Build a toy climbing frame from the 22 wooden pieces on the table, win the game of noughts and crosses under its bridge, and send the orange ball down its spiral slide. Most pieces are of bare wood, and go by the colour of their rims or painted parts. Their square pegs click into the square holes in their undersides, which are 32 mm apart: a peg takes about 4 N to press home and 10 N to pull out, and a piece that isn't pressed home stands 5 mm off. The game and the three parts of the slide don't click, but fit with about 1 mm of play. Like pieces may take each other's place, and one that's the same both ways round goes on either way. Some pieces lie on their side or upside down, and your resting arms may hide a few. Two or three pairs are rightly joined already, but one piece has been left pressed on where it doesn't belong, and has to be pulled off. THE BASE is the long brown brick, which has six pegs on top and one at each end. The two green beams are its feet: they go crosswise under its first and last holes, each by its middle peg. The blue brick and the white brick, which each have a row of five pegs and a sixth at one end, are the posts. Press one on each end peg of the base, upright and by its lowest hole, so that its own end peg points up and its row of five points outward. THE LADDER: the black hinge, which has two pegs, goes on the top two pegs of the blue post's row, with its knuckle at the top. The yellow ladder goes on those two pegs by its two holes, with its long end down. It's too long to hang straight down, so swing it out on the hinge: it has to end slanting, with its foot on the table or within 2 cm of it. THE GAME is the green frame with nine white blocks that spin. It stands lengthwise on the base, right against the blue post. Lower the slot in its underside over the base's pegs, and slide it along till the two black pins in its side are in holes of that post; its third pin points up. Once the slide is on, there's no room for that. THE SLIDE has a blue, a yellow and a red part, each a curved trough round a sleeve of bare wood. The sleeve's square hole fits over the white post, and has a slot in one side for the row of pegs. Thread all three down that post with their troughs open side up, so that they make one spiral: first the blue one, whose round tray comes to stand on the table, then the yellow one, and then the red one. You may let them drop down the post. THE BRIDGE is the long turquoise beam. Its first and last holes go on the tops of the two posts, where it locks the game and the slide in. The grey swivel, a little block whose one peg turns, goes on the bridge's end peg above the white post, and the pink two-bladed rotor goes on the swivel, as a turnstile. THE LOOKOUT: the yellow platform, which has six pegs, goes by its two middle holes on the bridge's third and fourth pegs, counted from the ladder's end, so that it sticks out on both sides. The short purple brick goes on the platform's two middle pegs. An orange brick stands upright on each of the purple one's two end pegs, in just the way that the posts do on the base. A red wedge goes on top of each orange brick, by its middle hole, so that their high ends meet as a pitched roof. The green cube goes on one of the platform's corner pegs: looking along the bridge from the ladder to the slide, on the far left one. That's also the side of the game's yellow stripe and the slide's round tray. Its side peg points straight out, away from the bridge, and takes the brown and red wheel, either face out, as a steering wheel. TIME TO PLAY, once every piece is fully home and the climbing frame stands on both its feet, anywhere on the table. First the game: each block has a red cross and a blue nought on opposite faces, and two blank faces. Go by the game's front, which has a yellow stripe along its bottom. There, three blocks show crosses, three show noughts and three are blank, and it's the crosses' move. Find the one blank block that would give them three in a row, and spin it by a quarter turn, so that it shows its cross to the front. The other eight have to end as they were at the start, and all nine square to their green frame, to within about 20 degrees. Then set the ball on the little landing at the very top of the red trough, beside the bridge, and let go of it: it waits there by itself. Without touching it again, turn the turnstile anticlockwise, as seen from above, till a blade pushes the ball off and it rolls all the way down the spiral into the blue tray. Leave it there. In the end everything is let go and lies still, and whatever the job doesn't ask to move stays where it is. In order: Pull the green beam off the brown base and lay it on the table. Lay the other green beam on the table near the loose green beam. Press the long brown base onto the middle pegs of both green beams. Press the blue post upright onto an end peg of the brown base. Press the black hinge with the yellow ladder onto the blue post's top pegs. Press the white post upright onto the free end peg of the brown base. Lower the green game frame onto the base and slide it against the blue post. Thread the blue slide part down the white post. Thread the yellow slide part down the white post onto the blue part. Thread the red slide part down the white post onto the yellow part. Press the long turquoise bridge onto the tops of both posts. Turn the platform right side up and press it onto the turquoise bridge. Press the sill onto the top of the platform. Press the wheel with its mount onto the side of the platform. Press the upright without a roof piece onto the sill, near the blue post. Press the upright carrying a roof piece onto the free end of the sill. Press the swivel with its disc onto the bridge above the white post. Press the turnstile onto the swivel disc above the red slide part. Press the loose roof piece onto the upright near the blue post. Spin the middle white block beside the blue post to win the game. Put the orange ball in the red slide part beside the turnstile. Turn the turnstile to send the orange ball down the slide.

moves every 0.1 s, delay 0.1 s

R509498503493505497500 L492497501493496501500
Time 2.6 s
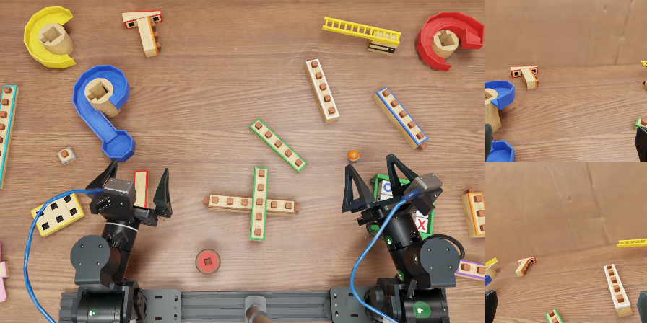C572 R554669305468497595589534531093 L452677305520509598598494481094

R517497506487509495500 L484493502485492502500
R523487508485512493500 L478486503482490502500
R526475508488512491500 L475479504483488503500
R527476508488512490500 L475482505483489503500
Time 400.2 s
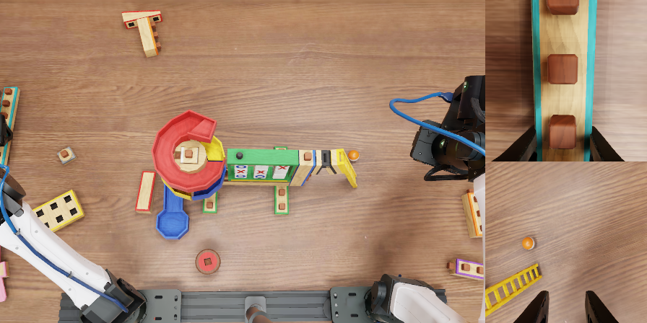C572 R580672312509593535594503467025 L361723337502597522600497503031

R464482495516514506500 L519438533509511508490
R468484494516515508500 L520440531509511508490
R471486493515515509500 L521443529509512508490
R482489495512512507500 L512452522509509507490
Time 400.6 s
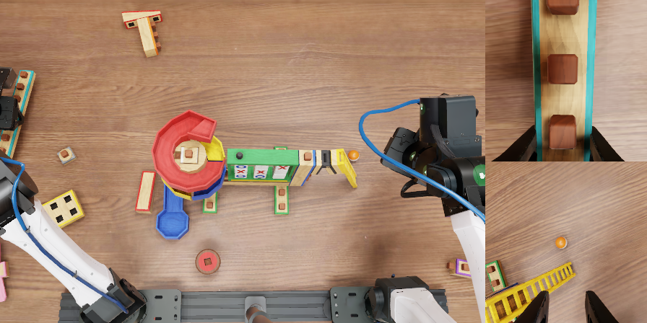C572 R567668309507588547591514461025 L371714344503597522600499492031

R484489495511512509500 L513452521509509507490
R481490494512511510500 L518450520508510506490
R475489492513510512500 L523447521508511506490
R484490495510509509500 L516451521510509506490
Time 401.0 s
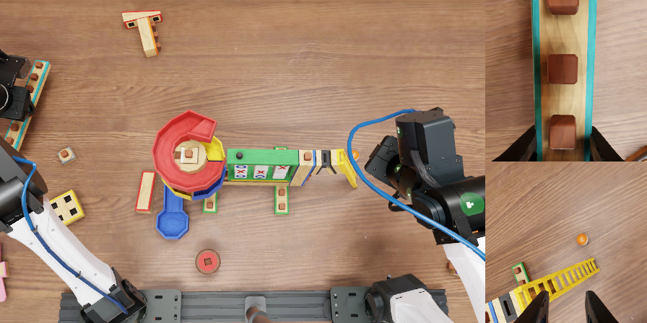C572 R559667307503583555586525456025 L379709347504598521599500483031

R486491495510509510500 L518450520510510506490
R483492495510509512500 L522450517509510506490
R479491492511508514500 L526448517509511506490
R487491495509508511500 L519452517510509505490
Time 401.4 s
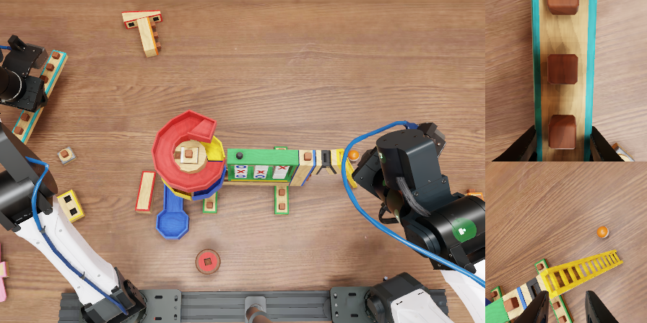C572 R553666304498579562581537455025 L388703350504598522597501474031

R488493495508508512500 L520452515510510505490
R486493494508508513500 L523452514509510504490
R482493491509507515500 L529449513509512504490
R488492495508507512500 L521452515510510505490
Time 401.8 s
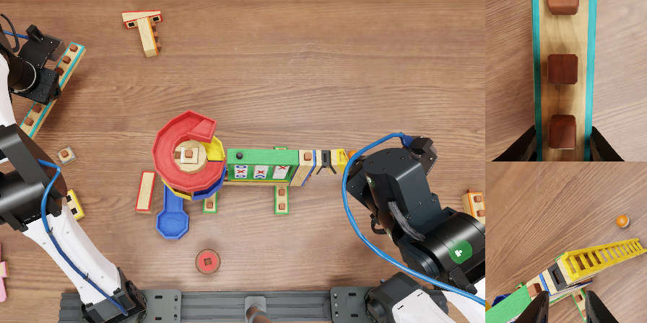C572 R547665301491574567574549455025 L398698352506598521594502465031

R488495496507507513500 L523451513511510505490
R485497497507507515500 L525451510510510504490
R481500495507507517500 L530449507510511504490
R488498497505506512500 L522455509510509504490
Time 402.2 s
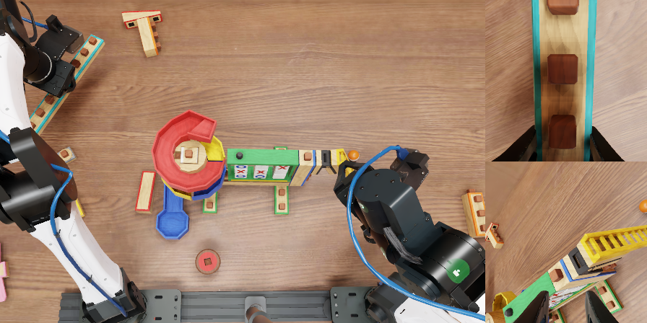C572 R542664299485568571567560456025 L406693354506597522590503458031

R486503498505507513500 L523454507510510503490
R480507500507507515500 L526454504509511503490
R475513499506507517500 L531451503510512503490
R486508499504507512500 L523454506511510503490
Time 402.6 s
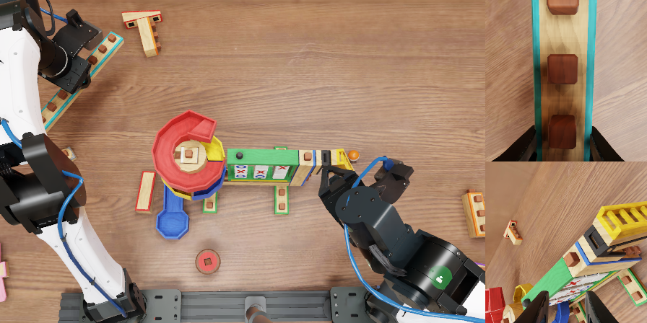C572 R534668298477562575555572458025 L417687353508598520585504448031

R488508497504507513500 L524453504511510503490
R483510496505507515500 L527454501510510503490
R479516494505506517500 L532453498510512503490
R488509496503506513500 L525456501511510502490
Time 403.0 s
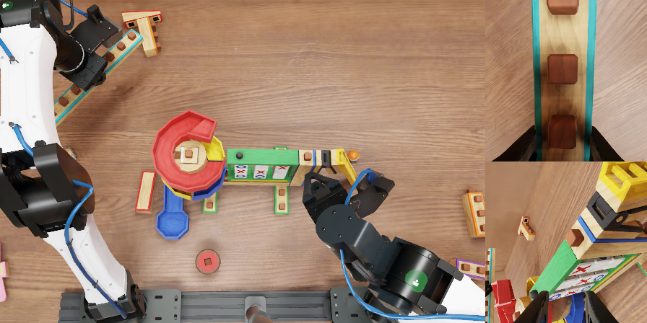C572 R528673297472557578545579459025 L425682353508597521580506441031

R498503499502506507500 L524456499511510501490
R501496501502505505500 L527456496510511501490
R500495501502503503500 L532454493510512501490
R499495501502502503500 L526458497510510501490
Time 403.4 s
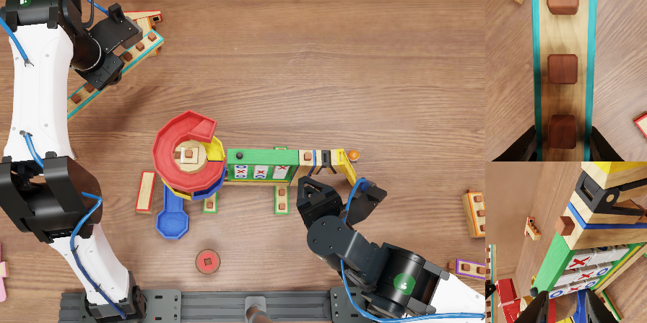C572 R526676296470553579536583458025 L436676350510597520573507432031

R498495501502501502500 L525458495510510501490
R499496500 L526459492510511501490
R500498500 L531457489510513501490
L524461493510510500490
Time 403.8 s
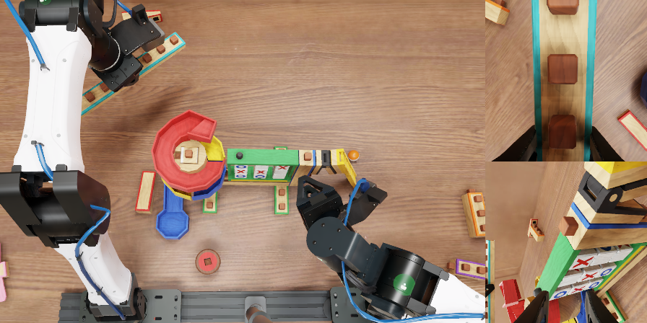C572 R525675296470552580535584459025 L446671346511597520565508425031

L524462491510510499490
L527464488509511499490
L533462483508514499490
L538465479507516499490
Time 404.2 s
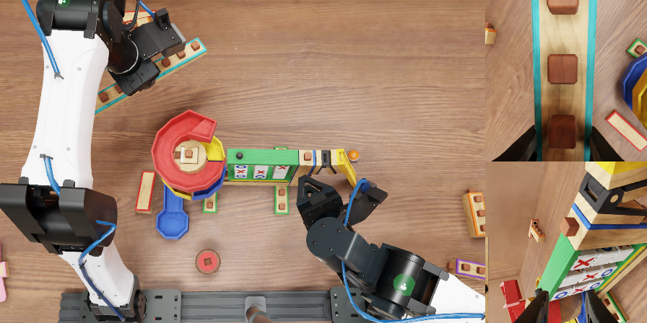C572 R525675296471551581535584459025 L455666342512597519557509418031

L536469478507515499490
L534472477506515498490
L522476483506511498490
L522480481504511498490
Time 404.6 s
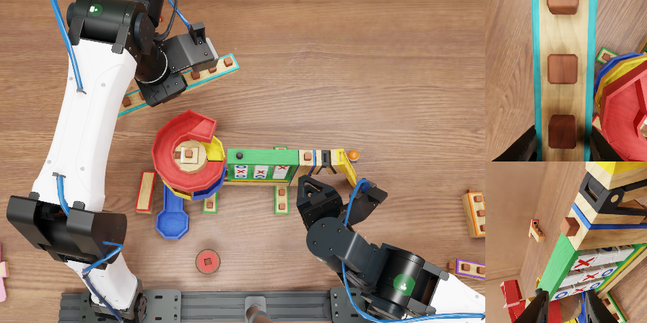C572 R525675296471551581535584459025 L468662335515597518543510410031

L527483478503512497490
L534482474503515496490
L525481480504512496490
L526484482503511495490
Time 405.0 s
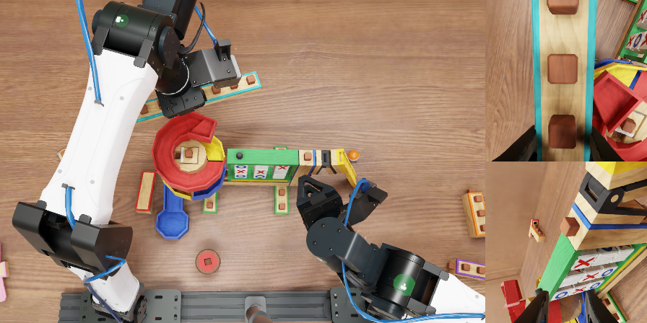C572 R525675296471551581534584459025 L477661329516598515532509406031

L531490481502512495490
L538493478501515494490
L539498477499515494490
L537502479499513494490
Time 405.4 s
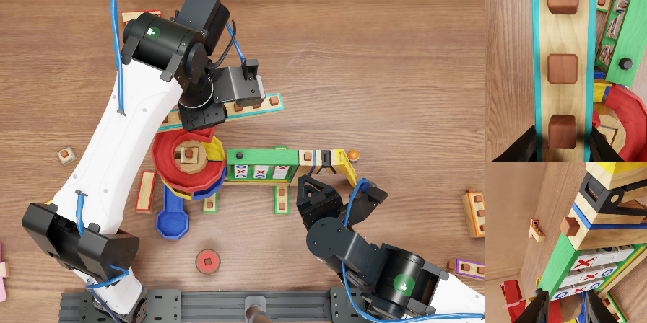C572 R525675296471551581534584459025 L487663322518598509520505402031

L536506481498512495490
L527502486498509495490
L524501488499508495490
L522503489499507495490
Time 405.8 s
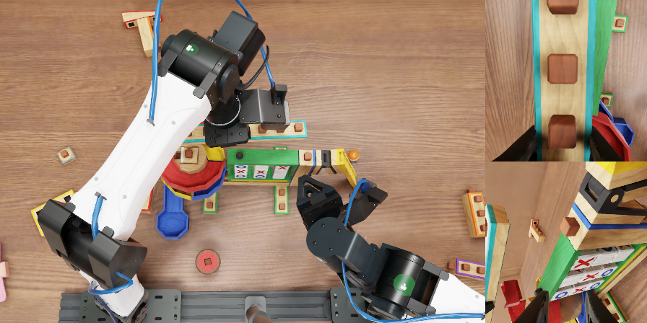C572 R525675296471551581534584459025 L496667316519598503508501400031

L522505487498507496490
L520502489498506496490
L515499494499504495490
L510501499500502495490
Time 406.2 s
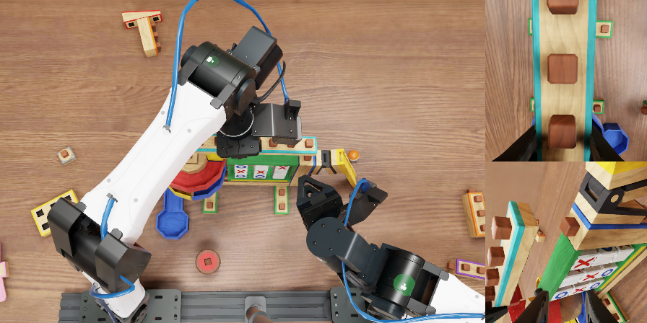C572 R525675296471551581534584459025 L501670311518598499501499400031

L507503500500501495490
L506502500500501496490
L506500500501501495490
L506498501502501495490
